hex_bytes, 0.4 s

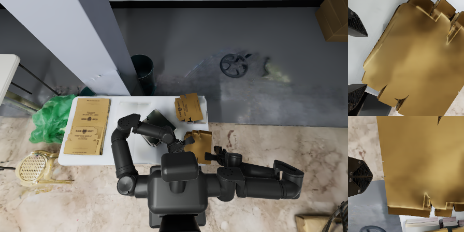R 318 1215 173, -2 88 47, 10 -46 88, 0. L 65 1227 145, 26 96 -3, 42 -14 -90, 82. Camera 1314, 0 94 33, 100 0 0

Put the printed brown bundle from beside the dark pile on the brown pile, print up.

857A5B95E809828786FFF86B5C27D27FF8947743DB
